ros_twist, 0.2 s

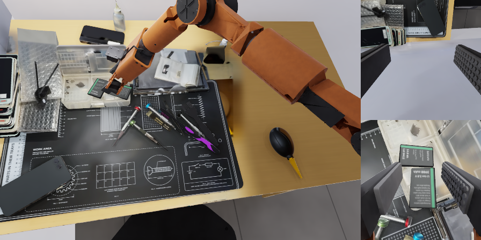R 556 152 76, 18 47 -86, 93 -37 -1, 49. L 382 391 339, -3 -1 -100, -100 2 3, 73. Camera 200 88 608, 40 -17 -90, -13 -98 13

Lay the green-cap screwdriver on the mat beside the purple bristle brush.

right_twist: {linear: {x: -0.218, y: -0.122, z: 0.052}, angular: {x: -0.54, y: 0.38, z: -0.67}}
right_gripper: {position: 0.042}
left_twist: {linear: {x: 0.000, y: 0.000, z: 0.000}, angular: {x: 0.00, y: 0.00, z: 0.00}}
left_gripper: {position: 0.073}
